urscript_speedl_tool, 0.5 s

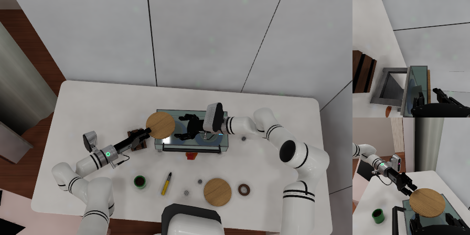R 24 1087 425, -80 57 20, 24 0 97, 64. L -104 1112 407, 80 23 56, 19 -97 13, 36. Camera 1284, 1 92 39, 100 -1 0

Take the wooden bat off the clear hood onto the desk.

speedl(in_tool([0.000, 0.000, 0.000, 0.00, 0.00, 0.00]), a=5) # right
rq_move(0) # right
speedl(in_tool([-0.001, 0.031, 0.015, -0.17, -0.01, 0.00]), a=5) # left
rq_move(190) # left
